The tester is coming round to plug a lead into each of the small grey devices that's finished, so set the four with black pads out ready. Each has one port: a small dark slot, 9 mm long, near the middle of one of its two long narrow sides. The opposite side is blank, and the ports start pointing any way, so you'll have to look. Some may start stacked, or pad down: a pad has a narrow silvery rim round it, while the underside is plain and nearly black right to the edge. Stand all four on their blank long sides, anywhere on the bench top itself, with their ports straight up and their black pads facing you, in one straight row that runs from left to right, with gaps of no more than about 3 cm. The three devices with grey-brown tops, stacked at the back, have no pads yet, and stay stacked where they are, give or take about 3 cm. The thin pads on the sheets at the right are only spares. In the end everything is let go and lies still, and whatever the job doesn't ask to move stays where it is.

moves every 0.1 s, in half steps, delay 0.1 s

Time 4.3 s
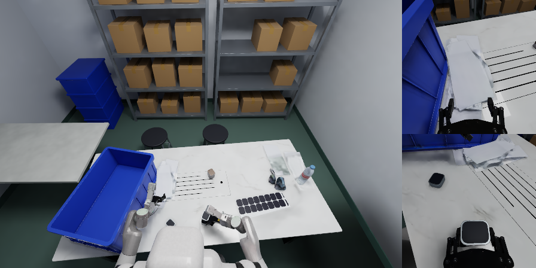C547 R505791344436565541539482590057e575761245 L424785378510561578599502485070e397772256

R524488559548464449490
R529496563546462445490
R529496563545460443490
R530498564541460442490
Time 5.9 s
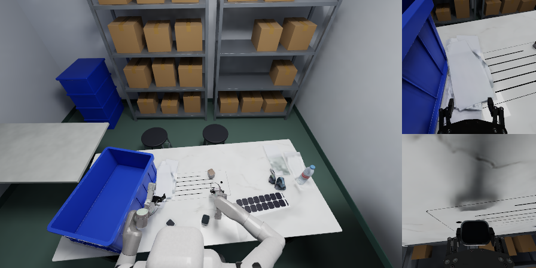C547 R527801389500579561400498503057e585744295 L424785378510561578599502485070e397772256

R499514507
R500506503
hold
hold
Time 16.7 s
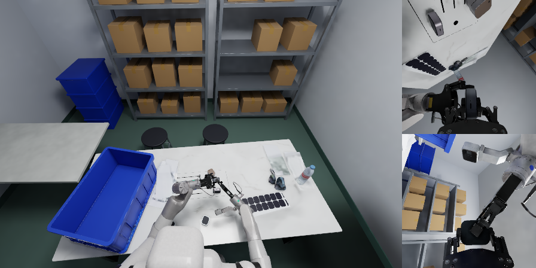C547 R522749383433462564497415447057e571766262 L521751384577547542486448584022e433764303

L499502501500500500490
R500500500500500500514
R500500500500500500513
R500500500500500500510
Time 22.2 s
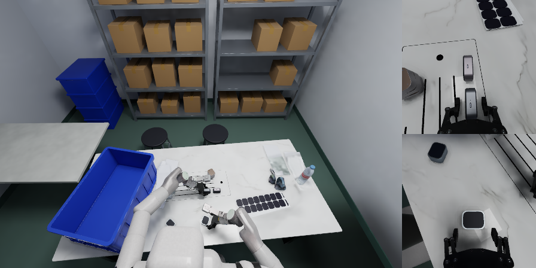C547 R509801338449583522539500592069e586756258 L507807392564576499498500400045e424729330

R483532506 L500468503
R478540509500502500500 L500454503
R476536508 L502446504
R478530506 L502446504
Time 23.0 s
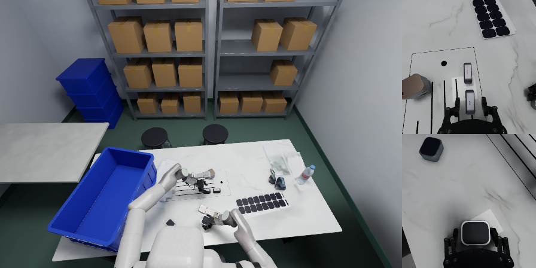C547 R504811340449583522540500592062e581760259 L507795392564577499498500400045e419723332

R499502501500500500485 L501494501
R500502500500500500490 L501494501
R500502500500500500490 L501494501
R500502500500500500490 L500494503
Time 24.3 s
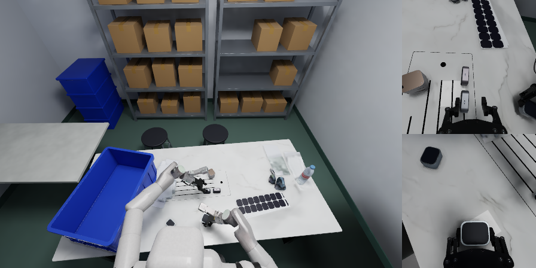C547 R505801345448580531545495589057e579761257 L505787389572569492509480403045e415723331

R514432573535530522490 L484456485461482486500
R514432582540532527490 L483456486460482487500
R517436582542534528490 L484454488460482487500
R517438582541534530490 L483456486460484487500
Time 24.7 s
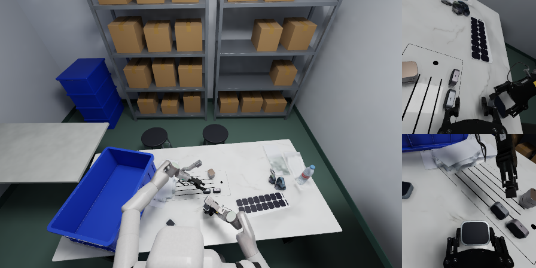C547 R508786362448556564566480572057e570765249 L502777386580558483518450415045e411723331

R515442577538530530490 L484460488461486488500
R516446573535528527490 L486464489463488493500
R511462552525520520490e439518498 L488476492474492495500
R507474534516512515490e456512503 L493484496484496496500
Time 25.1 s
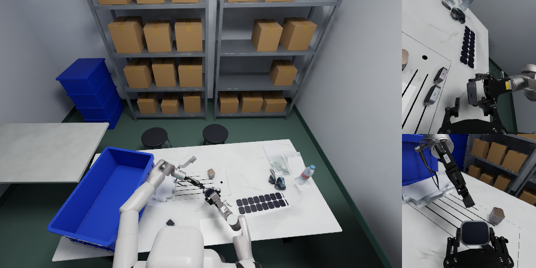C547 R511776376454529584582478553057e558769244 L500769383585547477520430432045e409723330

R505486518507506507490 L496492499491498497500
R502492507
R502492504
R501494501
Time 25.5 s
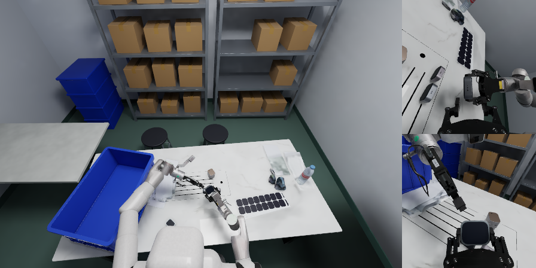C547 R512775379455525586584479550057e554770244 L499768383586545476520427434045e409723330

R501494501
R501494501
R500494500
hold
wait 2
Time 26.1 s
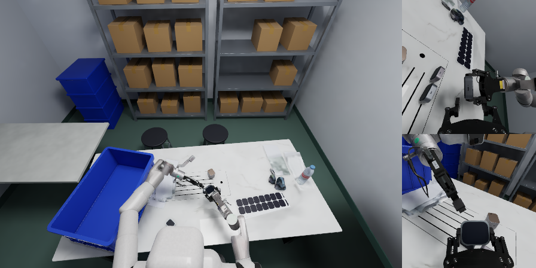C547 R512774379455525586584478550057e554770244 L499768383586545476520427435045e409723330

hold
L508506497
L515512495
L529520489
L539526487
L541524486
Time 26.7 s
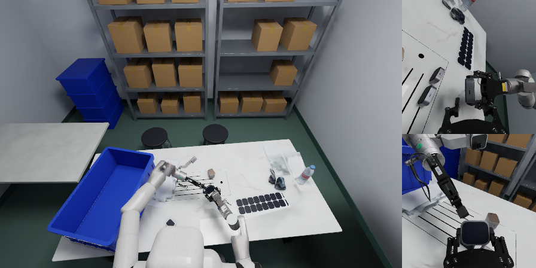C547 R512774379455525586584478550057e554770244 L504772381586546476520427435045e411725330

L536520490
L524514495
L515508495
L507504498500500500465
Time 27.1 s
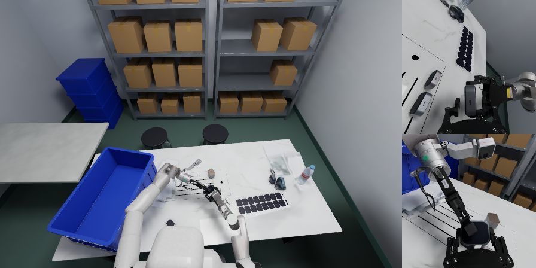C547 R512774379455525586584478550057e554770244 L510775380586545476520427435045e415727330

L504502498500500500465
L503502500500500500477
L501500499501500499490
L501500499501500499490e497492503
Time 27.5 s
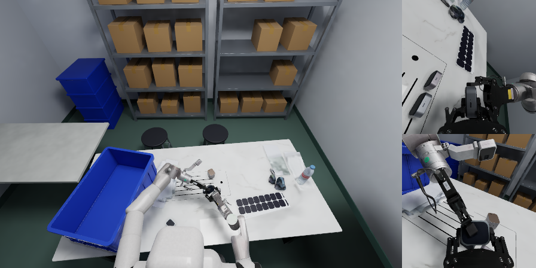C547 R512774379455525586584478550057e554770244 L510775380586546476520427435022e415727330

L501500499500500500490e497492503
hold
hold
hold
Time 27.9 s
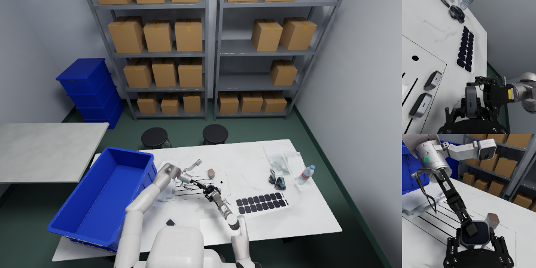C547 R512774379455525586584478550057e554770244 L510775380586546476520427435022e415727330

hold
R500500500500500500514
R500500500500500500513
R500500500500500500510
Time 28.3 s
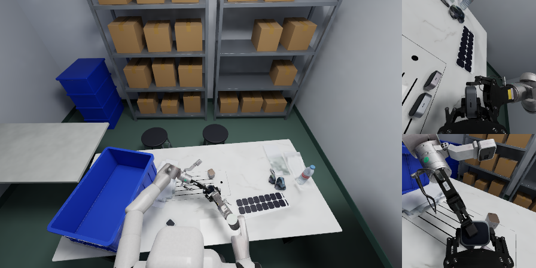C547 R512774379455525586584478550067e554770244 L510775379586545476520427435022e415727330

hold
hold
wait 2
R503500494
R507498490
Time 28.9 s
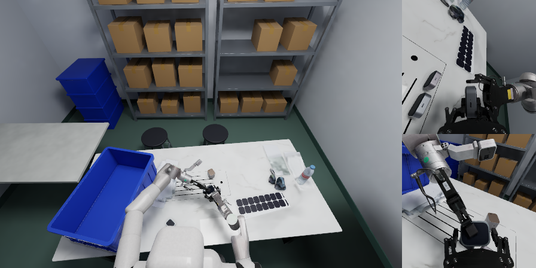C547 R512774378455525586584478550069e554770243 L510775380586545476520427435022e415727330

R513494477
R519492465
R520494458 L493508504509502503490
R520496458 L486514509516504507490
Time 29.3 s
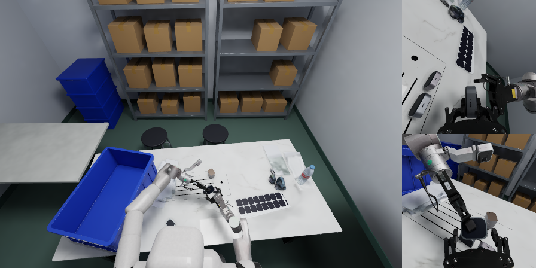C547 R515772373455524586584478550069e555768239 L510775380585546476520429433022e414726330

R515498470 L469528515529510513490
R511500480 L458540521542516520490
R505500489 L448550526549520524490
R503502494 L444554527553526528490
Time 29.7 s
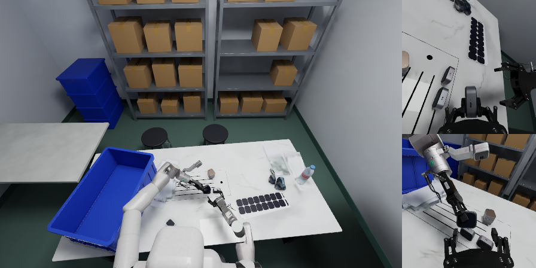C547 R517771369455525586584478550069e556766234 L502783385576563484520453414022e412723331

L441556527552530532490
L443554529549532532490
L450556524539528529490
L457556520532524525490
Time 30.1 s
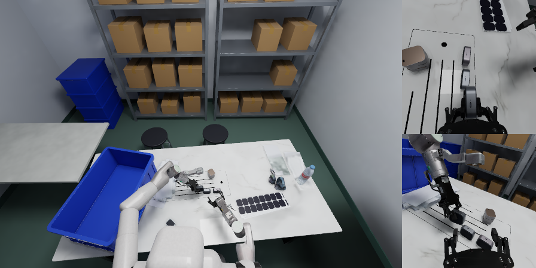C547 R517771369455525586584478550069e556766234 L490795391557582495506490401022e410719331

L473554511520516516490
L489550503510510510490
L496542499503504506490
L498532496
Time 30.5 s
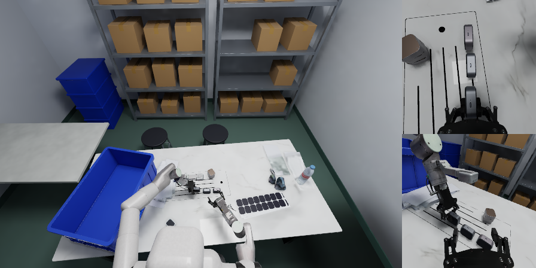C547 R518771369455525586584478550069e556766234 L487805393550587500498501400022e412720331

L500518497
L500512497
L501506499500500500525
L499504499500500500525
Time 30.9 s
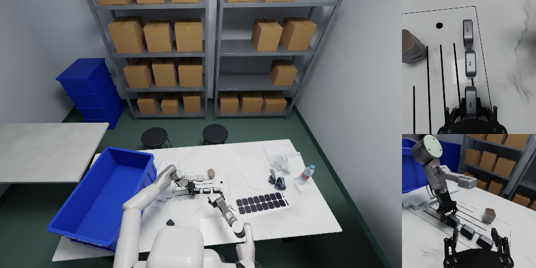C547 R518771368455525586584478550069e556766234 L487807393550587500498501400027e413722331

L499504499500500500518
hold
L500504497
hold
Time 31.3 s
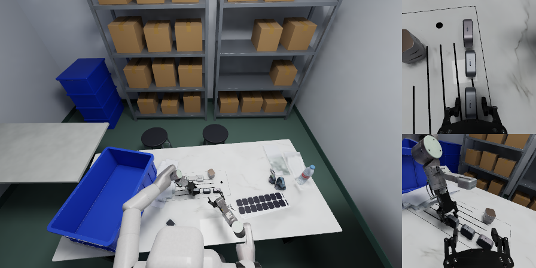C547 R518771368455525586584478550069e557766234 L487807392550587500498501400045e413722331

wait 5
R490504496498496493500 L500492500
R480508492497492486500 L500484500
R456516483491482472500 L500464503
R438522478486476459500 L500450503
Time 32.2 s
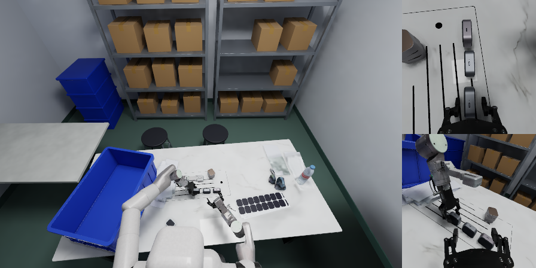C547 R513774366453534582578472556069e561766238 L486805392549587499498500400045e411720331

R424520475484466452500 L490440505503496500500
R416520473484460450500 L479436502503492500500
R419518476486456451500 L452438504504480501500
R417518477486454454500 L432440505507470501500
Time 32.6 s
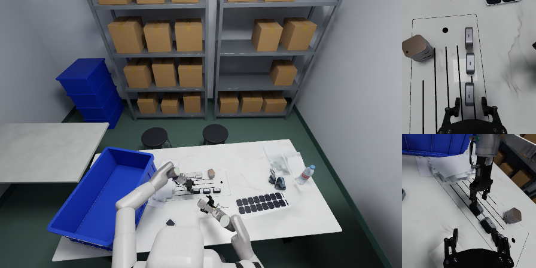C547 R497782358450562561547460579069e571764257 L482793393548587505506502400045e401715329

R423518483489452456500 L415442503507466498500
R422516484489448459500 L408444501508462497500
R425518487486446462500 L411450501510464495500e409506442
R420516488486444468500 L422454498508468494500e425512443
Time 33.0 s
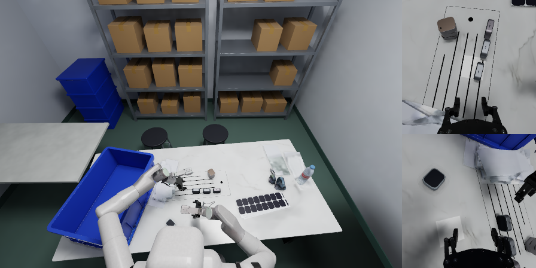C547 R481789350454583531502465594069e572758287 L463782394546586523533508406045e384712321

R418516488485444472500 L445470497504478496500
R416518484484442474500 L465480497503486497500
R413520481481440479500e416434610 L486490498501494499500
R415520480480440484500e410416605 L497498497
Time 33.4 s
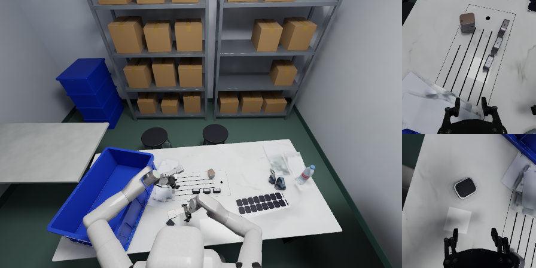C547 R464795343462593498456484588069e558748310 L455778394544584531544510411045e376713314

R428518489484446485500
R430518492486452489500
R449512493489466495500
R467508500493478496500e443456526
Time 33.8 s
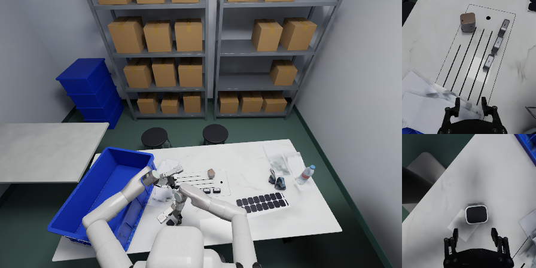C547 R451799339473593475428498569069e543736323 L455778394544584531544510411045e375713314

R484504502497490497500e471472514
R495500509
R499500504
hold
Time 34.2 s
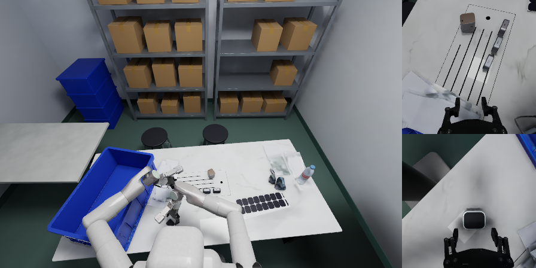C547 R449800339475593472425500566069e537732325 L455778393544584531544509411045e374713313

hold
R497510500 L489494500501492499500
R494518497 L477490501506482497500
R493534490 L458480501508470494500
R488546486e486492503 L448476500510462490500
R490544485e485484508 L453480500508468491500
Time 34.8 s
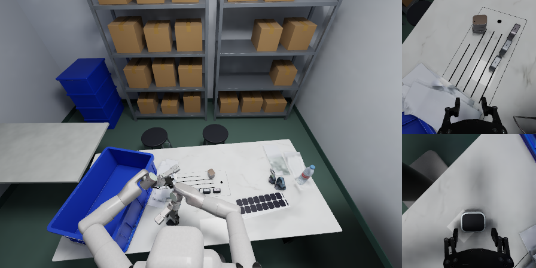C547 R447806337474592471425499566069e536733325 L448774395540580545562512422045e370715308

R497534494 L466488495505478494500
R497518497 L483494498503490497500
R497512494 L493498499
R497506497500500500477e493482507
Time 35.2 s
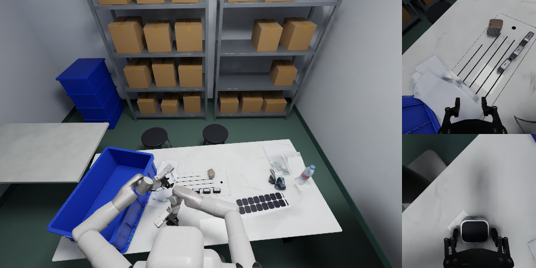C547 R446810337475593472425500566069e534731326 L444772394538578550569512428045e367717303

R497504497500500500477e493476510
R503500506503498497485
R502500504501500499490 Le497488500
R500500500500500500490 Le497488500
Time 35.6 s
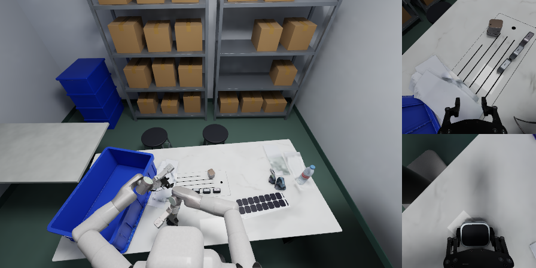C547 R446811336475593472425500566057e533729327 L444772394538578550569512428045e367717303

R500500500500500500490
hold
hold
hold
R500492500 L504500496497500497500
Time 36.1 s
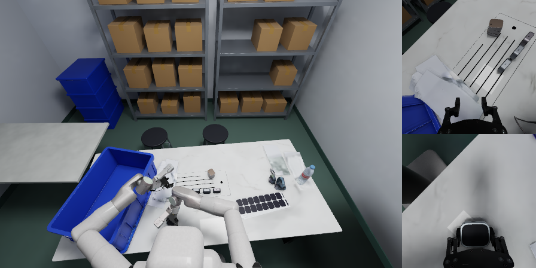C547 R446811336475593472425500566057e534728327 L444772394538578550569512428045e366716303

R500482500 L507500493494502495500
R504464504503506500490 L514498488490504490500
R507452510506510503490 L518498484487506488500
R519450523514526508490e564468511 L523496481485508486500
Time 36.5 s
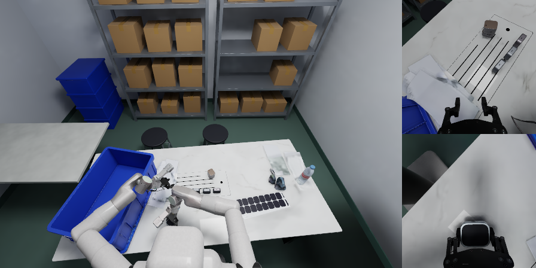C547 R447805337474593475427499569057e539727327 L446772391544579543567503426045e367715303

R531454534522542512490e589478502 L528496479483510486500
R548462542524550515490 L529496478481510485500
R548466542525556520490 L526496478481508485500
R551470540522560526490 L525498477481508485500
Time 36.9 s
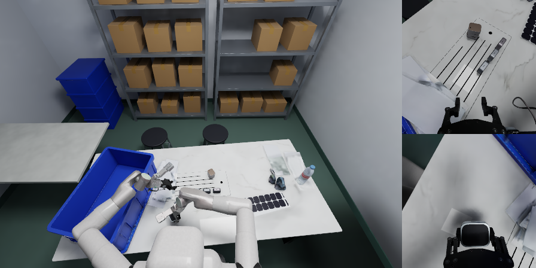C547 R453796346459591505458477588057e556728324 L452771386556578529561485422045e368715305

R551472534519558532490 L526498478483510486500
R552476532518556536490 L526498478481510488500e512488517
R552480530515554539490 L526496478481508488500e513486518
R552482527511552544490 L526496481481508488500
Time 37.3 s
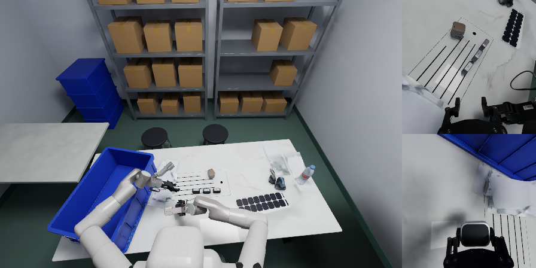C547 R462788357446574540505456590057e572742308 L458770381565574514553468422045e370714308

R552484527511550546490e537588364 L526496478480510486500
R552486530511548549490e524576361 L526498478480510486500
R550488525509544552490 L525498479480510489500
R549490524509538552490 L525500479481510491500
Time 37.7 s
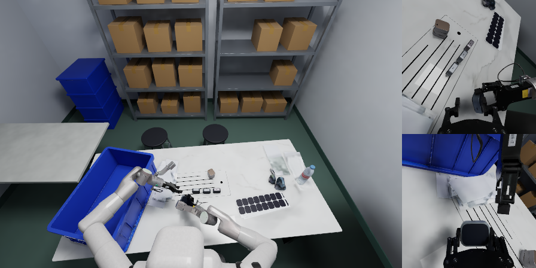C547 R471781366442546567551457574057e578756285 L463769376573568498543452424045e373714312

R545490526509534549490 L523498481484508491500
R536502517505524535490 L515500487487506493500
R522504509504514523490 L511502491490504496500
R509502505500506511490 L504504496
